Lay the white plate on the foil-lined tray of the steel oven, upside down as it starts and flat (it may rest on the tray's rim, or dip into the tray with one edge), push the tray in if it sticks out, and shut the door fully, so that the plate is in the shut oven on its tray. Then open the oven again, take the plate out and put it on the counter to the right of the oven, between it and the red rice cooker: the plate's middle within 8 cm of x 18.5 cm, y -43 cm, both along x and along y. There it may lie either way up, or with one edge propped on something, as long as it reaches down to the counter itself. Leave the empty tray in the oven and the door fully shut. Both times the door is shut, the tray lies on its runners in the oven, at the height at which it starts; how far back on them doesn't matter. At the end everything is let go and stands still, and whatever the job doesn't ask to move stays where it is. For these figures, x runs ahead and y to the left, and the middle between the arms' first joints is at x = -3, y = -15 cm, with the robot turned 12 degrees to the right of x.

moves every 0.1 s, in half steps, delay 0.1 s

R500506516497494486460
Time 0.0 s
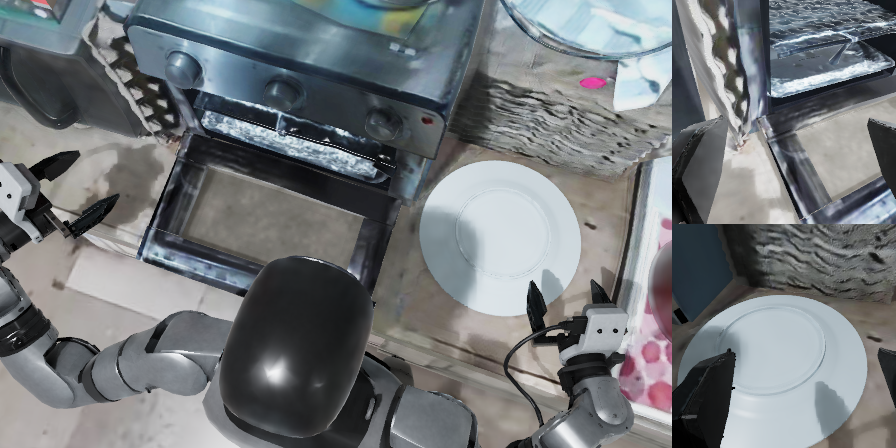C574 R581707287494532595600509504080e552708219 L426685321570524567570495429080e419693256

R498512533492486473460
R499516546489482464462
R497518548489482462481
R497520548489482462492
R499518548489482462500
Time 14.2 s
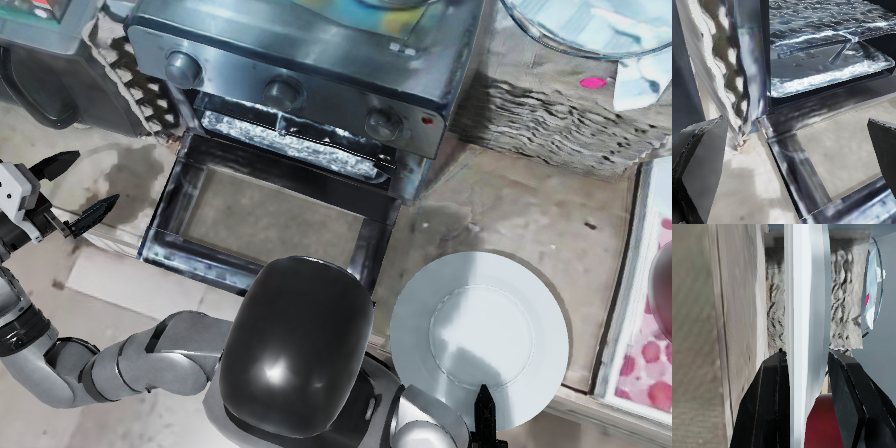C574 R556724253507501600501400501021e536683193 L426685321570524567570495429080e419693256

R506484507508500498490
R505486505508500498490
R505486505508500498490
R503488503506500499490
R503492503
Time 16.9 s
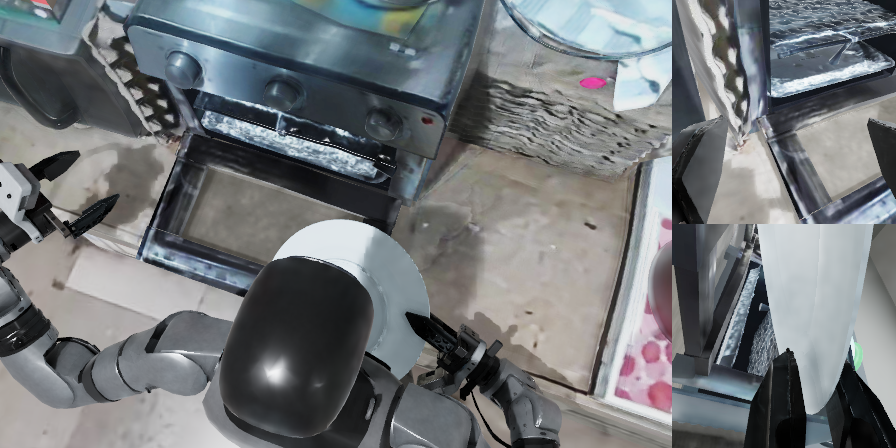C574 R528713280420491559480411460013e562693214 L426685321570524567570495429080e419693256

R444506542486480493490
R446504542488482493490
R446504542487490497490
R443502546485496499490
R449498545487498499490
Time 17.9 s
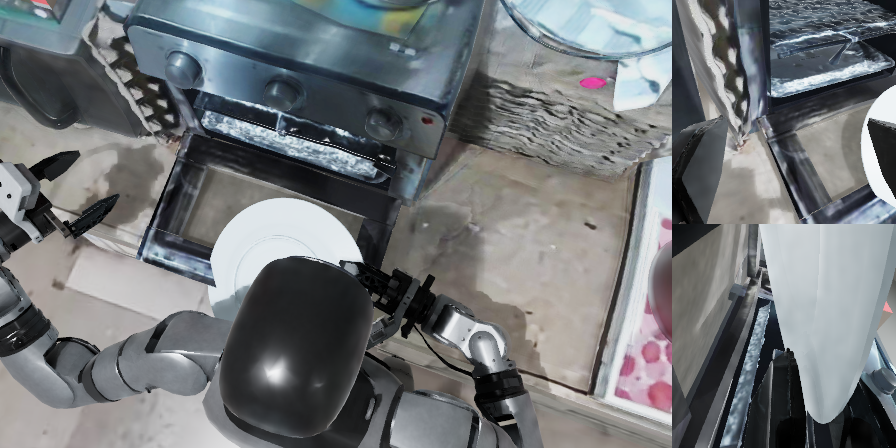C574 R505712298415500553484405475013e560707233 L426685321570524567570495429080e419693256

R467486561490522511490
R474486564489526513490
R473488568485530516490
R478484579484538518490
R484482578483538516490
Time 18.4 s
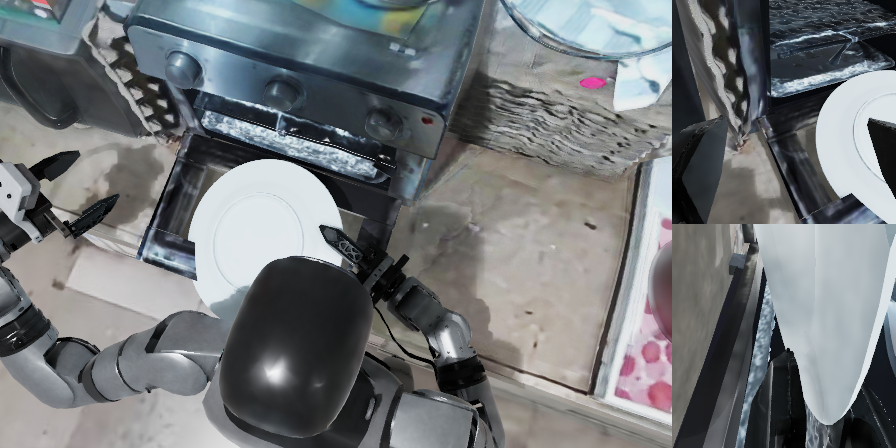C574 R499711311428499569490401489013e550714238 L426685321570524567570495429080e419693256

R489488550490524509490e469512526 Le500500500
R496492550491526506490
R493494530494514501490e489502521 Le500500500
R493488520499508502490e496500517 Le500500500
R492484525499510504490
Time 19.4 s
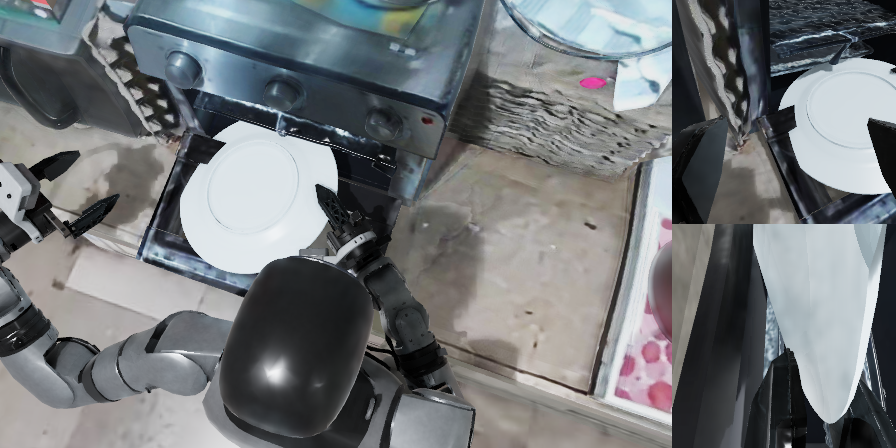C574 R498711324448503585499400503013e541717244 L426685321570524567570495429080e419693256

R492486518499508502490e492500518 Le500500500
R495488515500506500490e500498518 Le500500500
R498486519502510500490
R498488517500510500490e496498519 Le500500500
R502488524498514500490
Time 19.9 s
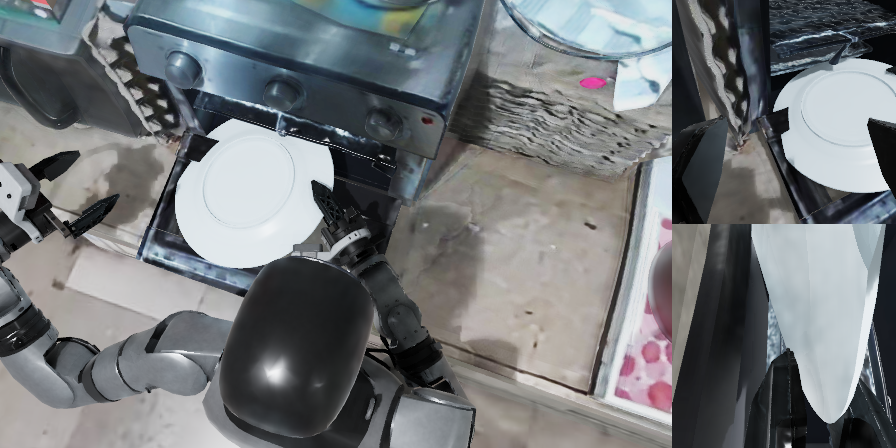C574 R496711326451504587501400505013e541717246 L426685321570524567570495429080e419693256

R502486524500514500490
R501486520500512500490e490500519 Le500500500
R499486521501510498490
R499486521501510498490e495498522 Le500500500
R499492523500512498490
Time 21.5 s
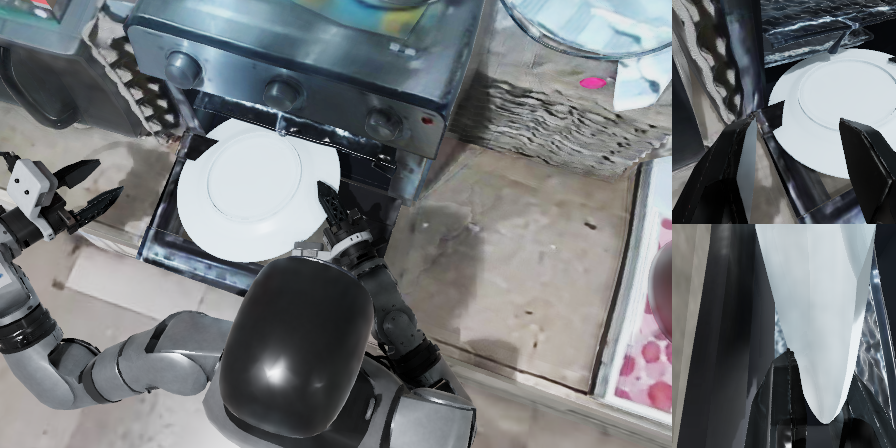C574 R499713325456507590503400509013e542717245 L430689322570531565569496428041e419693256

R514496474 L542556511481504523466e494482493
R511496479 L539542507486506518483
R511494477 L543542508486508518500
R514496474500500500490 L546552510480506521500
R511494477 L537544508484506518500
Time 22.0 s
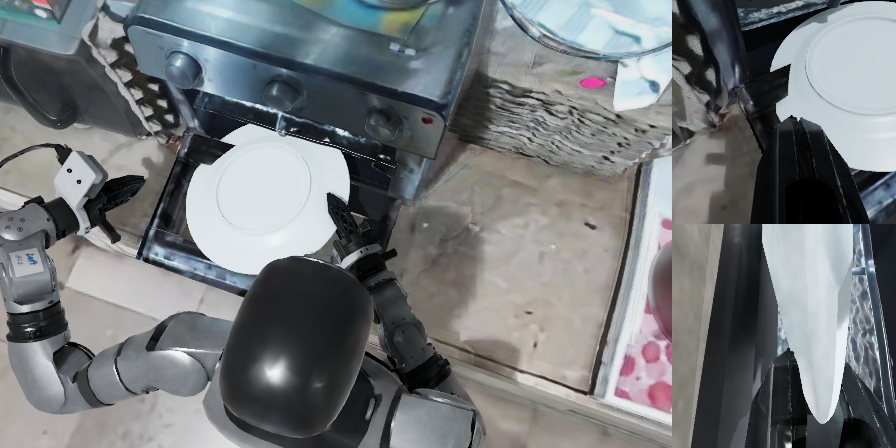C574 R502713321457508590502400509013e545716240 L438699324565549557567497426000e418690255

R509494479 L532544507486504518500
R509494479 L530542507486502518500
R511496477 L533544509486502520500
R505494485 L520530506491500513500
R500494492 L515524505492500508500
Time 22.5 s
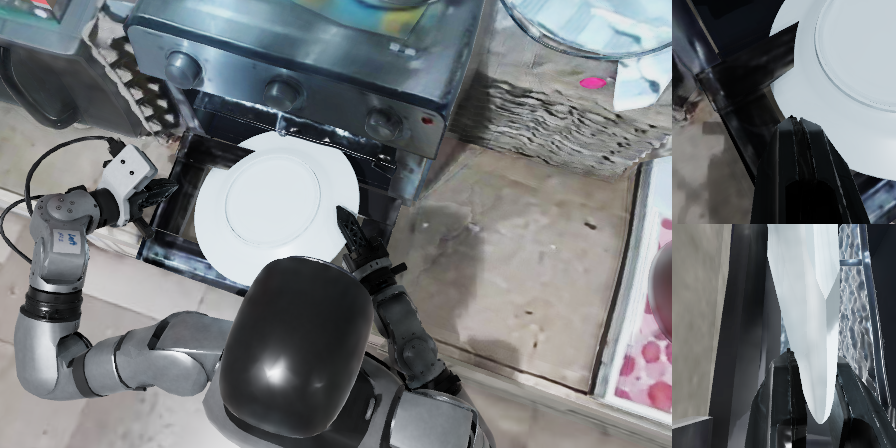C574 R505713316457509590501401510013e548715235 L446709325559564548564498424000e417688260

R497494497 L515520505492500508500
R498494499 L517520504492502508500
R498494499 L513518503494502508500
R497494497 L511516504495500505500
R498494499 L509512504495500505500
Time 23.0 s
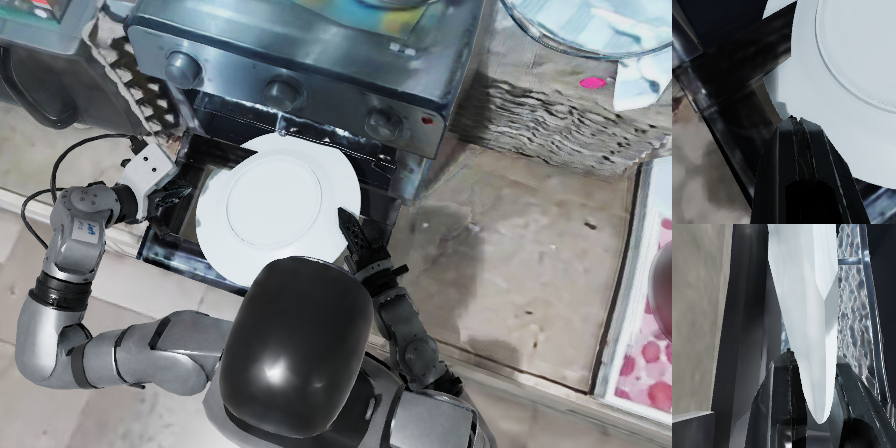C574 R506713316457509590502401510013e548715235 L449713326556571544564498423000e416687263

R498494499 L509510504495500505500
R498494500 L509510504497500505500
R498496500 L509510502497500505500
R498496500 L505506503
hold
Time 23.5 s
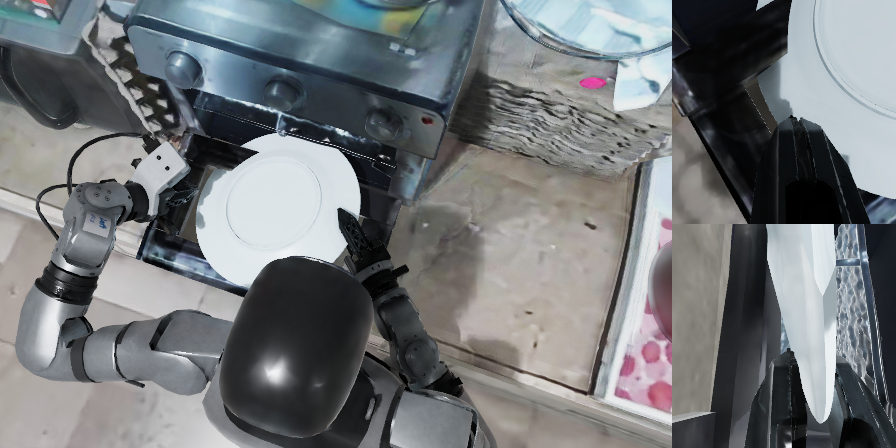C574 R506713315457508590502401510013e548715234 L451716326553574541563498422000e416687266

hold
L499498504
L499496504
hold
hold
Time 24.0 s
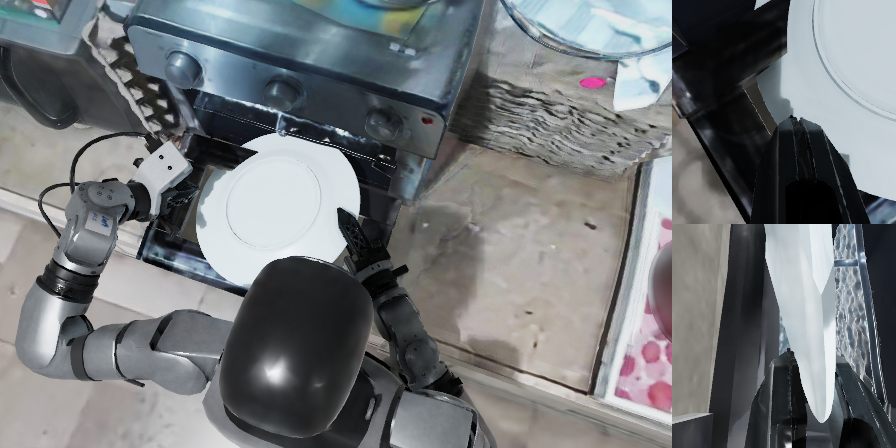C574 R506713315457508590502401510013e548715234 L451716326553575540563498422000e416686266

hold
R498498499506498484522 L501512498
R496494499513496470522 L503526495
R495498497515496459517 L506536492
R497508497511496460500 L505536495
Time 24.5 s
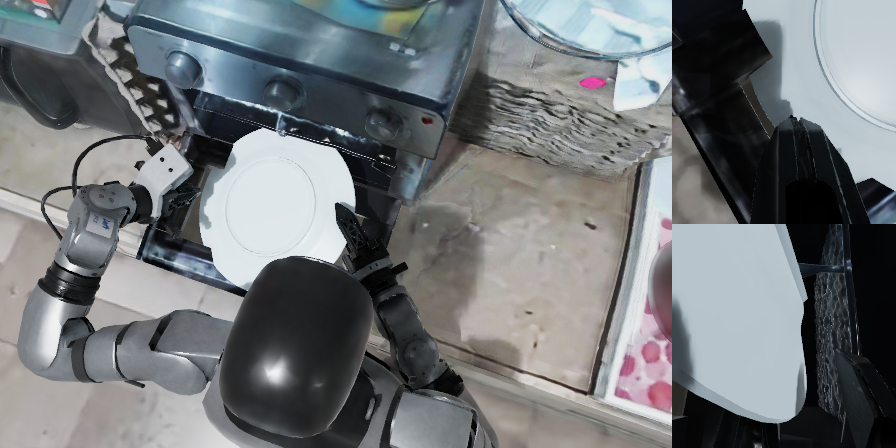C574 R505710316456505590494400503032e549714236 L452718326553574541564497423000e417688265

R499508496507496470500 L503526495
R500512498501492479500 L501522496502502501500
R501512498495488489500 L501520496
R503514497492484492500 L503520497
R505512497492486494500 L501518498
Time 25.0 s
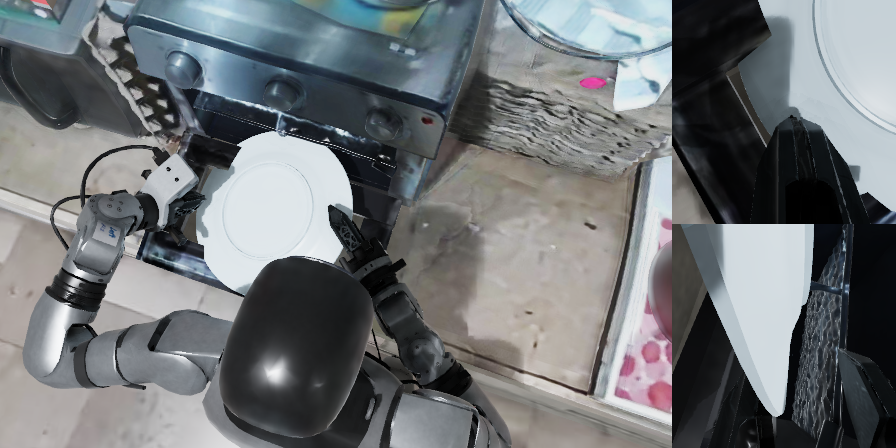C574 R504709315450507586478402496034e553713238 L452724325553574541563497423000e417690263

R506510499493488496500 L501516498
R506510501491480496500 L500510498
R506512499488470495500 L500506498
R508514498485464495500
R508514498483462496500
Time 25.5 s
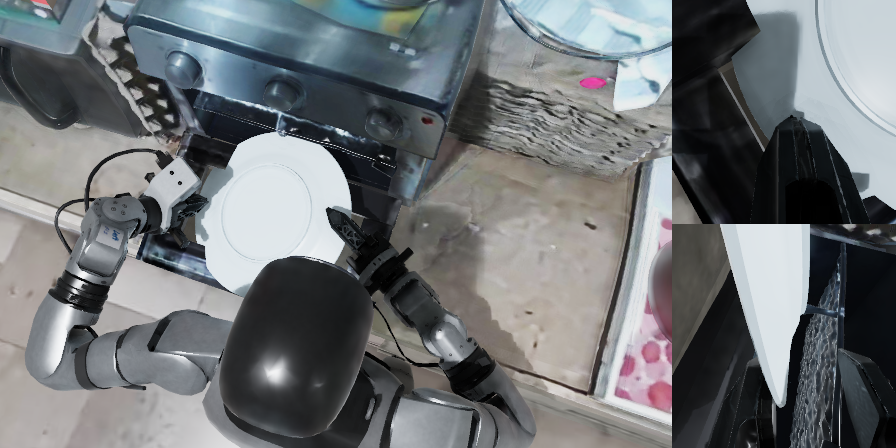C574 R503709314435512575476403495034e560707243 L453725325553574541563497422000e417691263

R510512500483462496500
R512510499483462496500
R513510501483464498500
R513510501483464498500
R515510501483464496500
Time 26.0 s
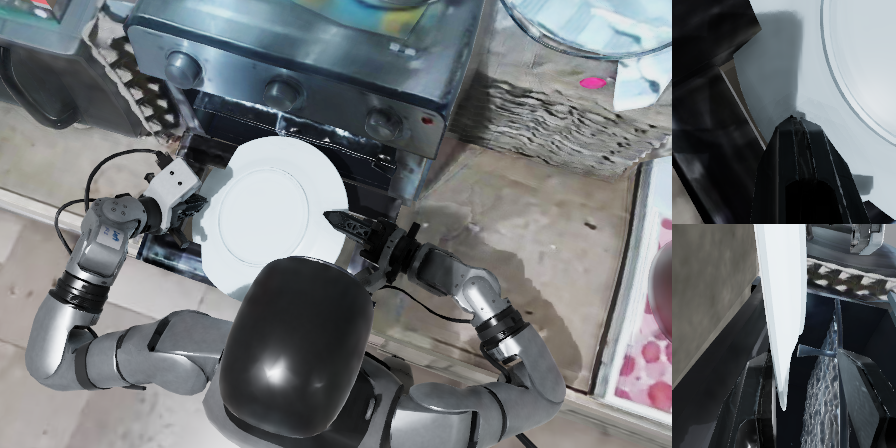C574 R502710313415519549475403495034e566699254 L452726325553574541563498423000e417691263

R515508501483462496500
R515506505487478499500
R516504508492496500500
R517500510496506501500
R516496515498508500500
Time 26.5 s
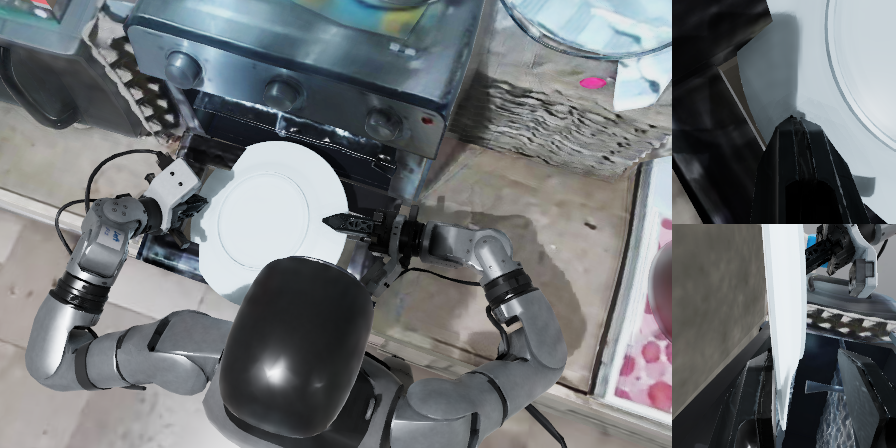C574 R501711312407524526475403497034e566693264 L453726325553574541563498422000e417691263

R516496517500508500500
R516494517500508500500
R514496515500506500500
R511496510
R506498507
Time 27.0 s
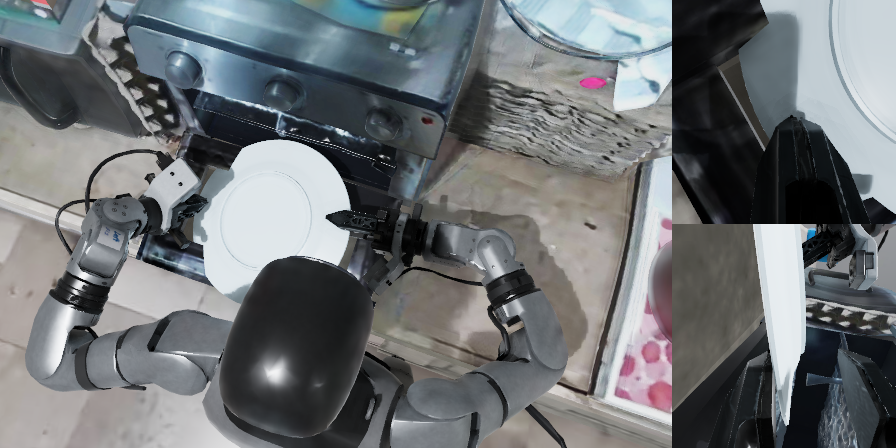C574 R503711313407524529475403498034e566693263 L453726325553574541563498422000e417691263

R503496503
hold
hold
hold
L494500485
L491500469
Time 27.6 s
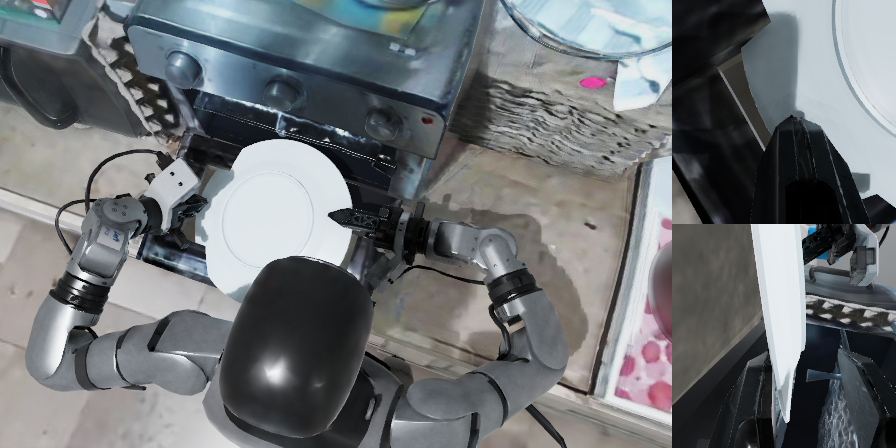C574 R503711313407524529475403498034e566693263 L452726324553574541563498423000e417691262

L490498467
L492498477
L495506487
L498512492
L499514496
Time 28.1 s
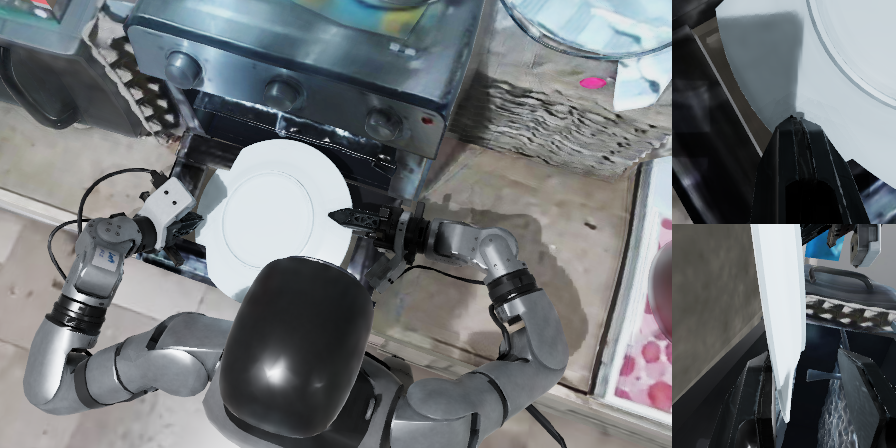C574 R503711313407524529475403498034e566693263 L451727318553574541563497423000e418691255

L501516496
R493502498 L500512502
R485504495501498498500 L501510504
R478506493501496498500 L501510504
R473508490501492498500 L503510503494498499500
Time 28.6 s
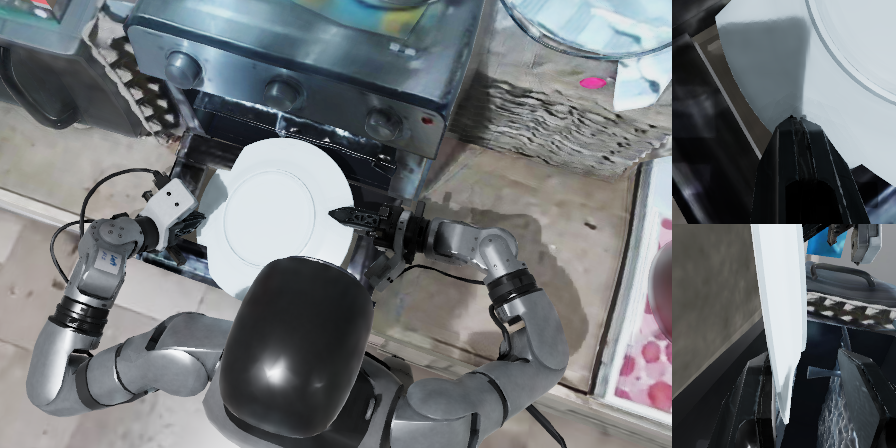C574 R503711314408524530474404498034e566693264 L452728319554573543562500422000e418692255

R472510488501492498500 L503510505494498499500
R474510488501492498500 L503510505494498499500
R475508490501492498500 L505510503494500499500
R475508490502492500500 L504510501493500498500
R479506491502494500500 L505510497491500498500
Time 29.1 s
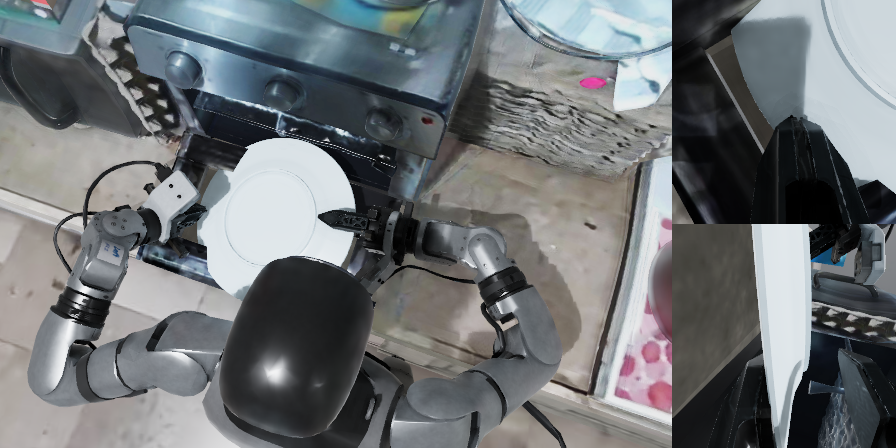C574 R499713313407526528472404496035e564694265 L452728322553573543563501422000e418692258

R480504493 L505510495491500498500
R479504491502494500500 L504510491492500500500
R479506489502492500500 L502510491494498499500
R483504490502494500500 L502510489494498499500
R487500491 L504510489493500498500
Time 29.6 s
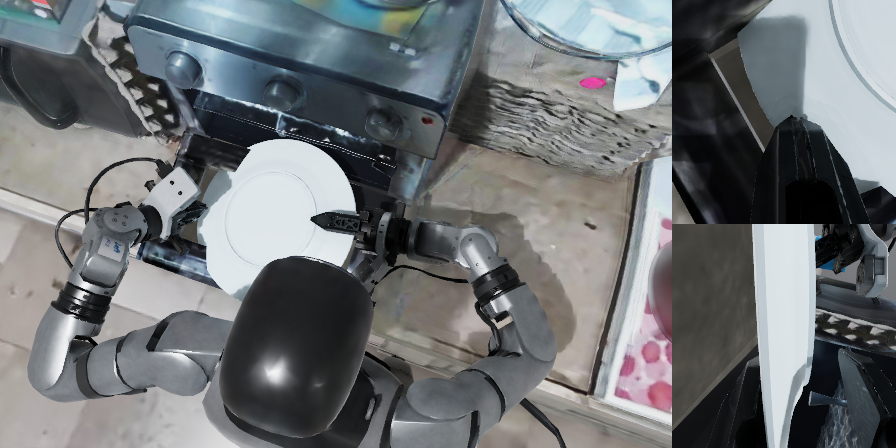C574 R497714313407527526471405494035e563695266 L452728323552573543563501422000e418692259

R488500493 L504510491493500498500
R490500492 L504508491493500498500
R490500494 L502510489493500498500
R492500494 L504510489493500498500
R495500495 L504510491493500498500
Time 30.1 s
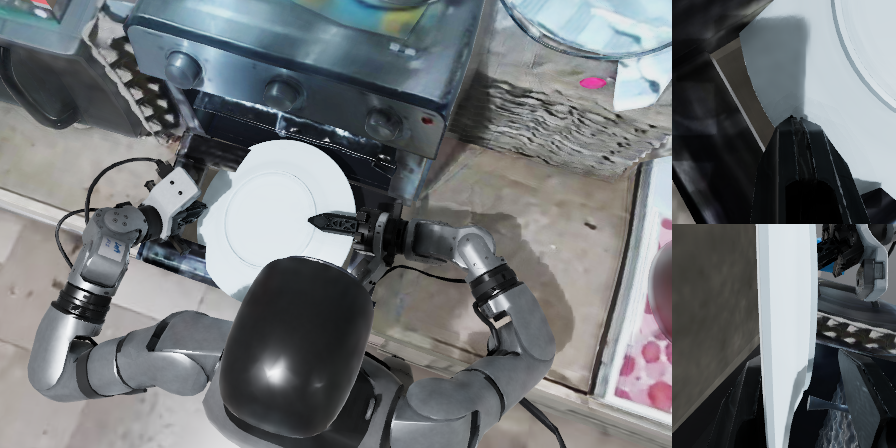C574 R496714312407527526471405493035e563695266 L452728323552573543563501422000e418692259

R497500497 L504508491493500498500
L504510489493500498500
L504510489493500498500
L504510489493500498500
R500500498498500500465 L504510489493500498500
R500500500500500500465 L504510489493500498500
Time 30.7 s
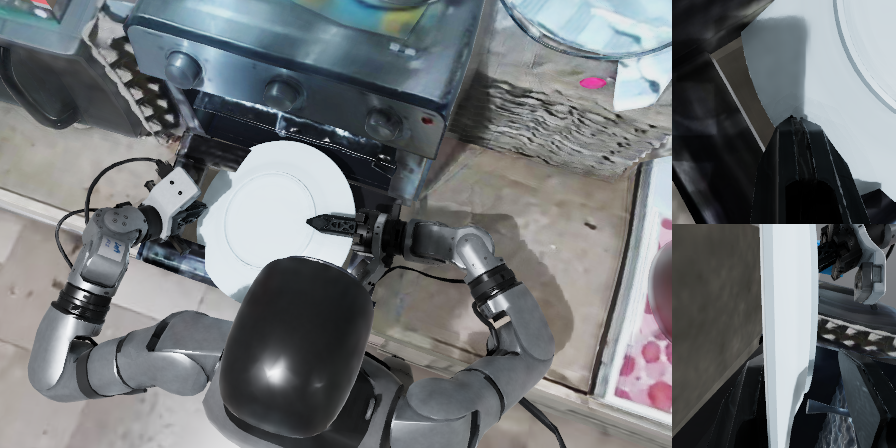C574 R495714312407527525471405493028e563695266 L452728323552573544563501423000e418692259

R500498500500500500479 L504510489493500498500
R500498500500500500479 L504510489493500498500
R500498500500500500479 L504510491493500498500
L486494491491500498500
L469480491489500498500
L455468492492500500500
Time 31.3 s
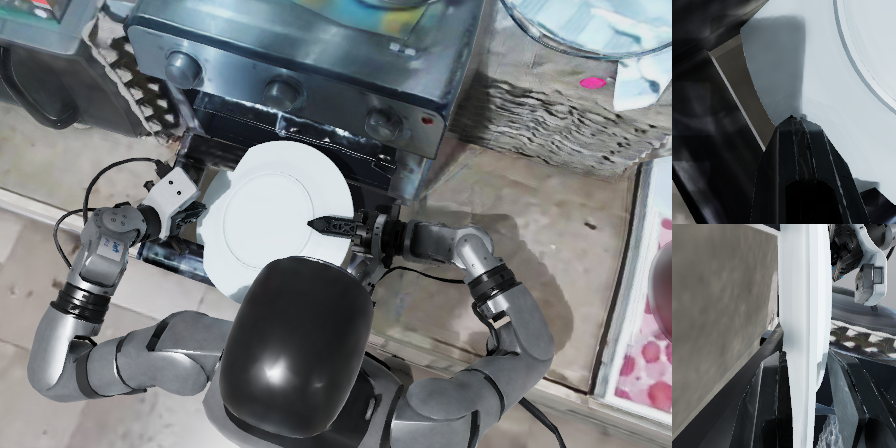C574 R495714311407527524471405493022e563696266 L451728322553574541563498422000e418692259

R503498505 L451456503
R503492503501512512490 L449464494509494504500
R502486501503522522490 L445472484519490510500
R502480500504526526490 L447480478527488516500
R500472502508524525490 L456482480527492518500
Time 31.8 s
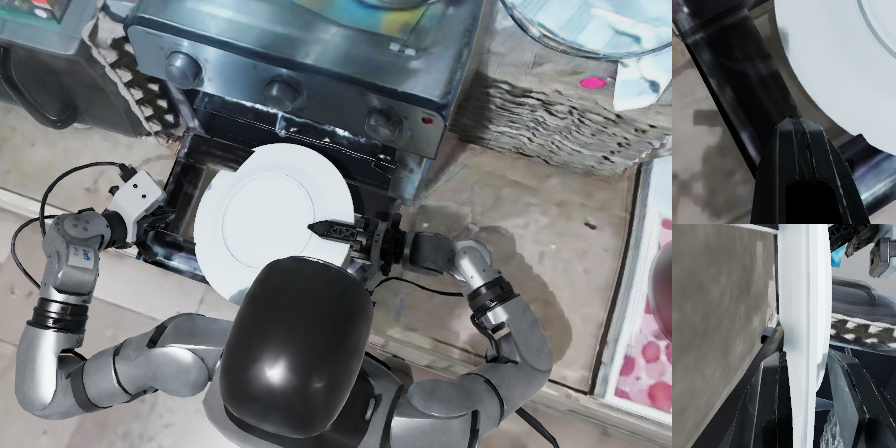C574 R495714310407521531477403497022e563699262 L440722319549574545567501426000e418688253

R500474502509520520490 L465484484525494519500
R499482502507512513490 L477488491515496513500
R498484499506508509490 L480492493513496511500
R497486497506506509490 L480494493511496510500
R497488495505508511490 L479496489511496510500
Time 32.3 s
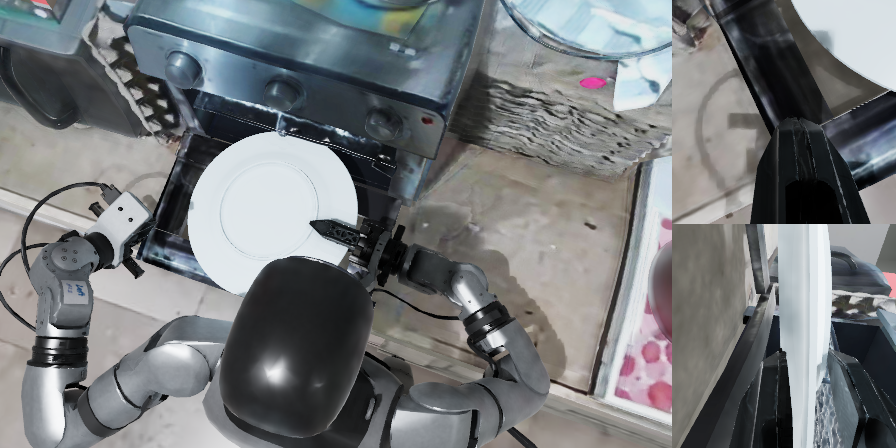C574 R496712311410510543487401497022e563703255 L434720315541572557570516430000e421689243

R495490497504506509490 L482496492511496510500
R495488497504506509490 L484496492508496508500
R495488497504504509490 L484496492508496508500
R497490495504504509490 L483496490508496508500
R497490495506504507490 L486498491506498507500
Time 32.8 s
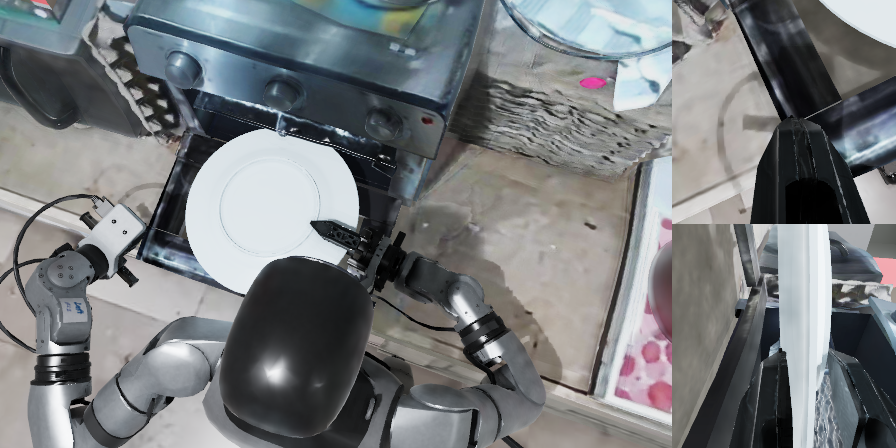C574 R496711311413505548493400497022e562705252 L431720313536569563571523433000e424690238

R495492495505502505490 L491498496503500505500
R493492496 L493498498
R495492495 L493502496
R495494495 L493502498
R495496495 L493502498
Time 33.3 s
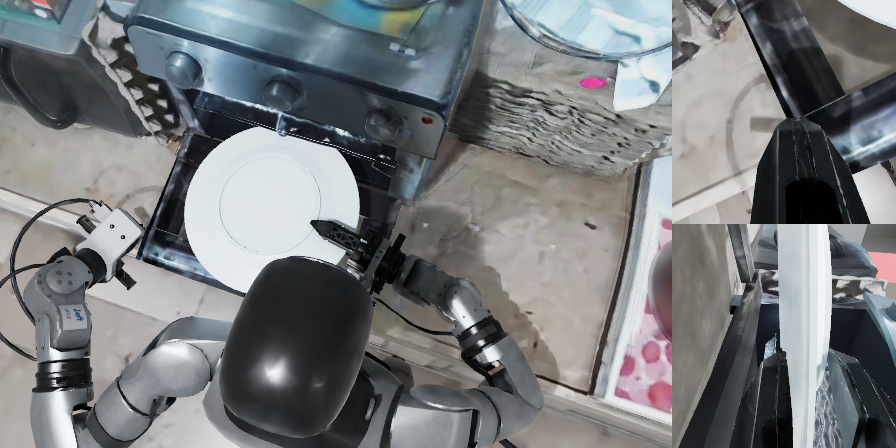C574 R496710311414502550495400495022e561705251 L430719312535568564570526434000e425690236

R497498497 L495502497
hold
hold
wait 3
R502500516499516502490
R504500532499532504490
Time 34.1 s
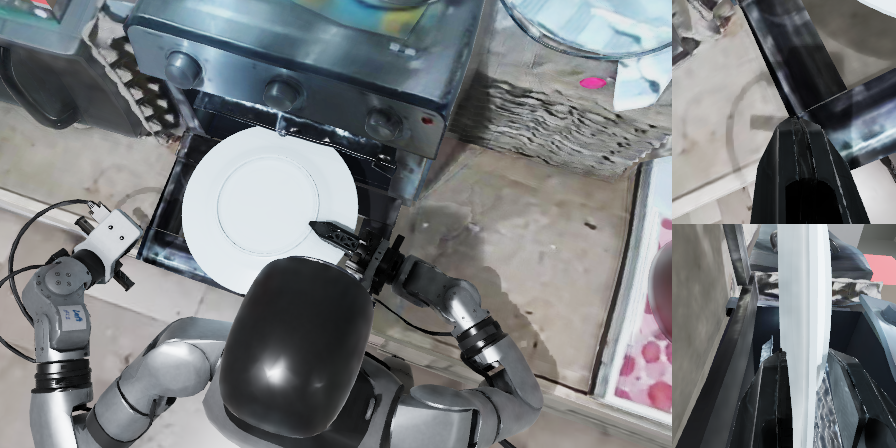C574 R495710310414501551496400495022e560706250 L430719312534569564570527434000e425690236

R505498546499542506490
R509498553503546503490
R508500558500546502490
R507502562499546502490
R509504570496542501490
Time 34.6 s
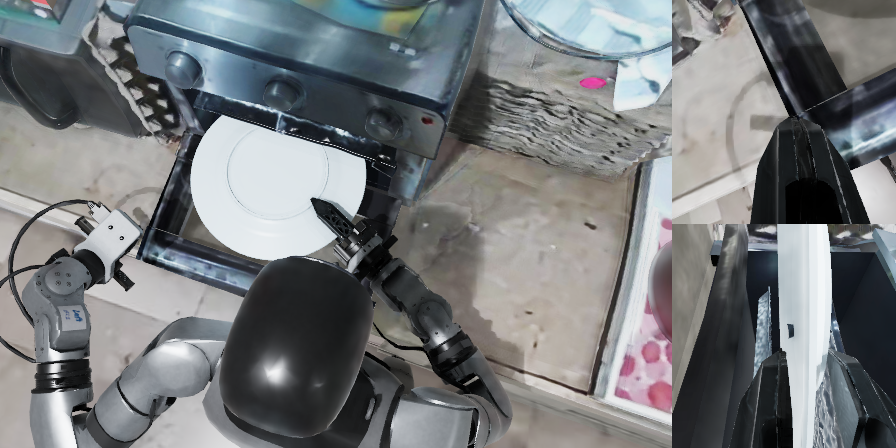C574 R496709320434496575501400496022e552713248 L430719312534569564570527434000e425690236

R508510574494540499490
R510514578491536496490
R509510572493530498490
R507508554495520495490
R506508544495516495490
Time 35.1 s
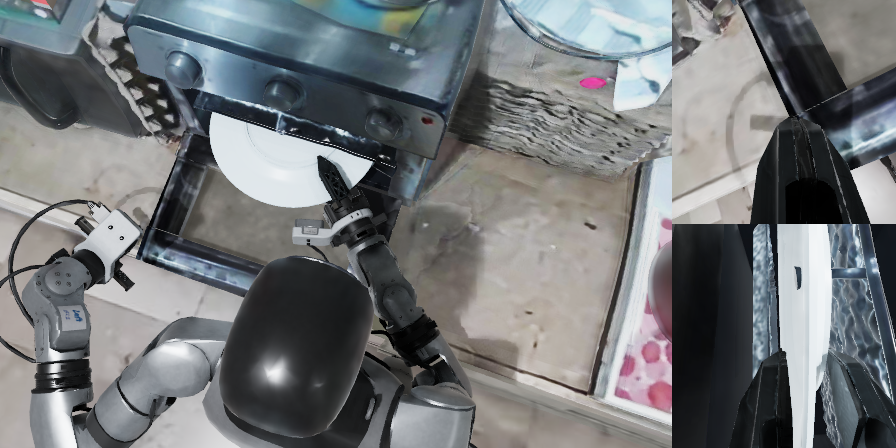C574 R499710336457499590504400501022e541716254 L430719312534569564571527434000e425690236

R503506536495512495490
R498500533497510497490
R497498530499506496490
R495498524499504496490
R494496516501502496490
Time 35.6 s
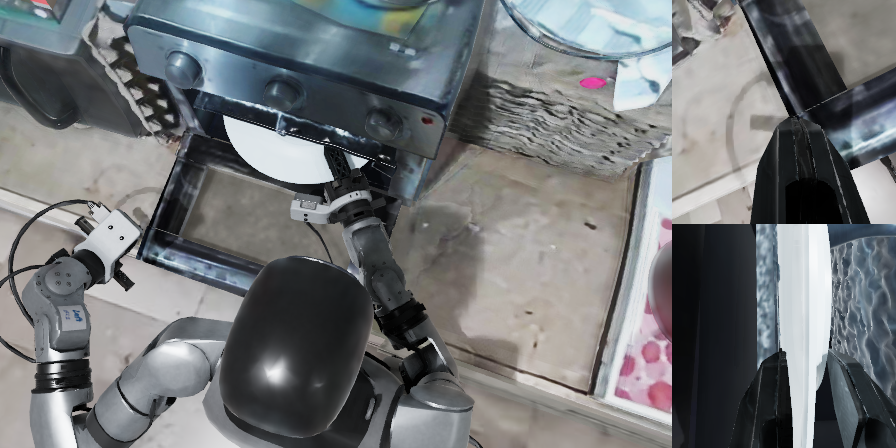C574 R501712343467503594505400505022e537715259 L430719312534569564571527434000e425690236

R493500512498502499490
R492502510496500499490
R490506511494500499490
R492510510493500498490
R491510506495498497490
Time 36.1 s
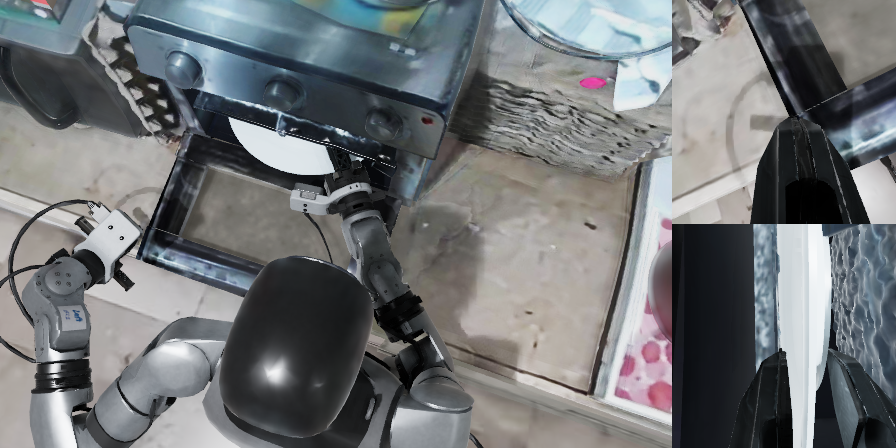C574 R502712346470505595506400507022e535714261 L430719312534569564571527434000e425690236

R490510502495498497490
R489508498495496497490
R489508498497498497490
R489510496497496495490
R491510498497496495490
R489508496497496495490
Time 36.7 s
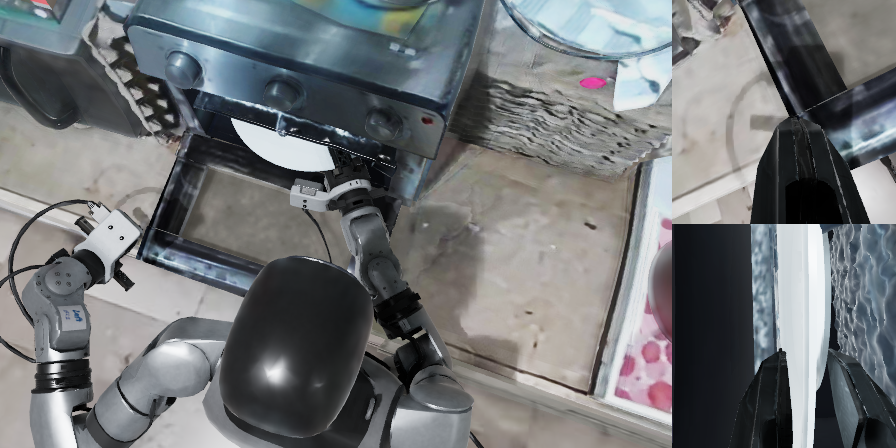C574 R502712347471505595507400507022e535714262 L430719312534569564571527434000e425690236

R491508496
R493506498
R496506499
R498504499
R498504499
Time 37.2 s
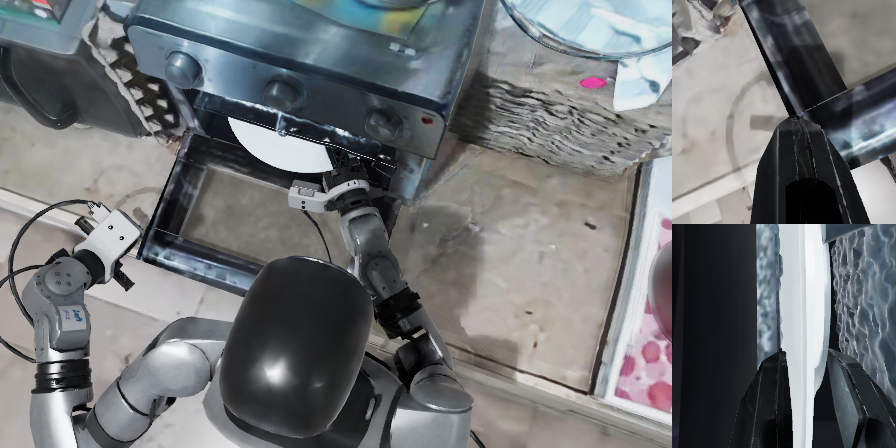C574 R501712347470506595505400508022e535714262 L430719312534569564570527434000e425690236

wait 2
R500502500498500500523
R500502500498500500523
R500500500500500500518
R507496502
R507496502
R504498501
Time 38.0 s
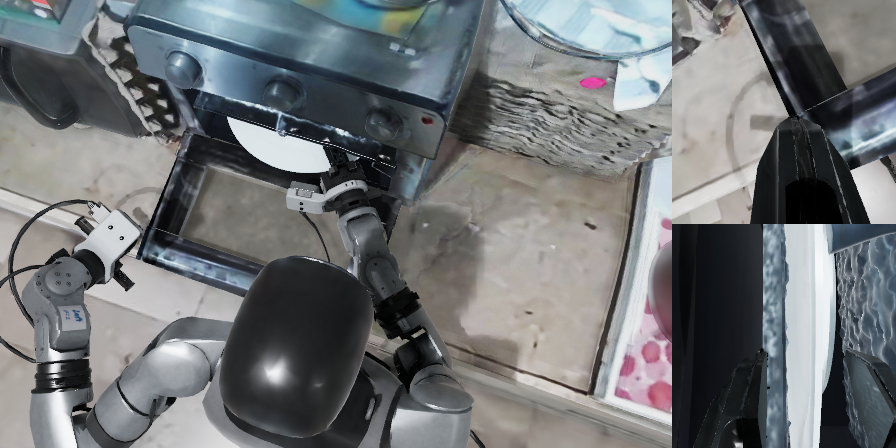C574 R500713347469508595504401509043e534714262 L430719312534569564570527434000e425690236

R504500501
R504504501
R502506500
R506506482
R509502469498498499500
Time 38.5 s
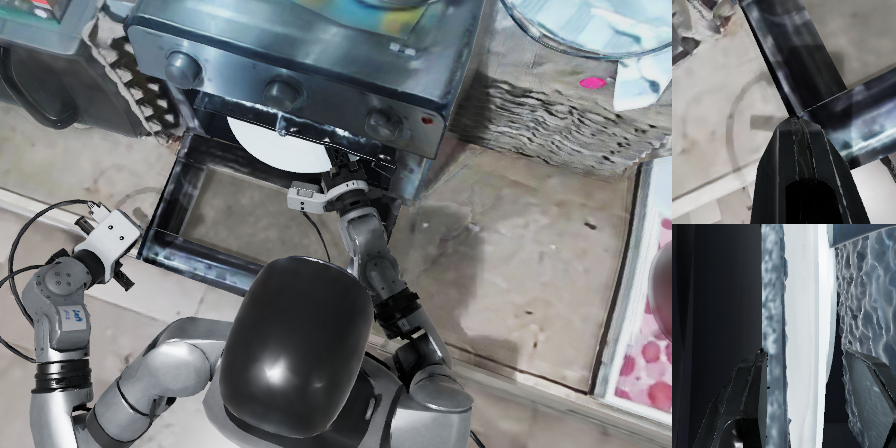C574 R501714347470507595505401509043e535714262 L430719312534569564570527434000e425690236

R506494466
R501488471501494498500
R500490475501494498500
R501492477501496496500
R499494480
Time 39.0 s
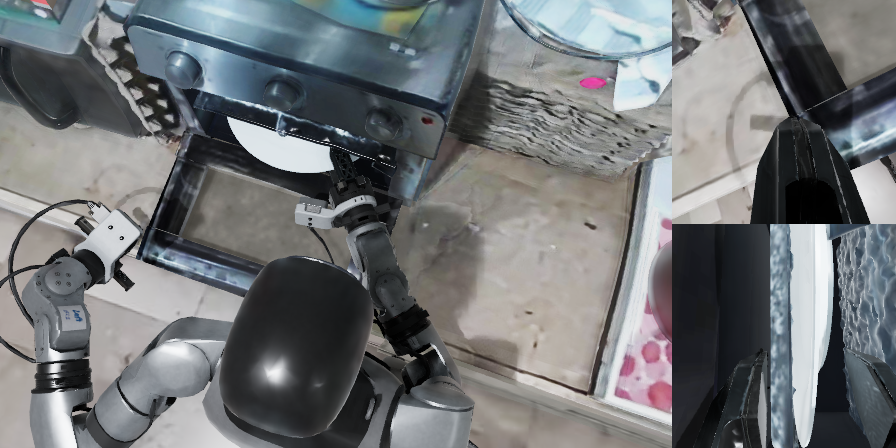C574 R503714341468509594504401511043e538716256 L430719312534569564570527434000e425690236

R500494482501496498500
R502496483
R502496481
R499498486
R498498490
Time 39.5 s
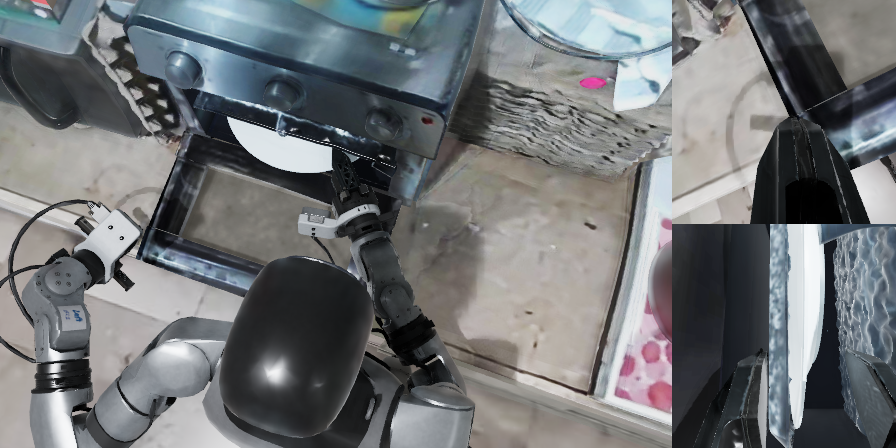C574 R504713337467508594504401510043e539716253 L430719312534569564570527434000e425690236

R497500497
hold
hold
hold
R500500498500498498460
R500500498500500498460
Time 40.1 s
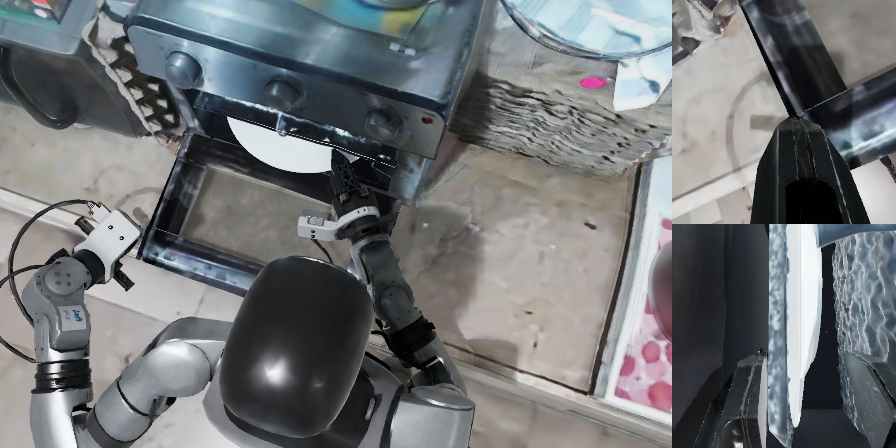C574 R504713336466508594503401510036e539716253 L430719312534569564570527434000e425690236

R500500498500500498471
R500500500500500500491
R500498500500500500493
R500498500500500500493
R500500500500500500493
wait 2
R504498516500502500493
R505496528500504500493
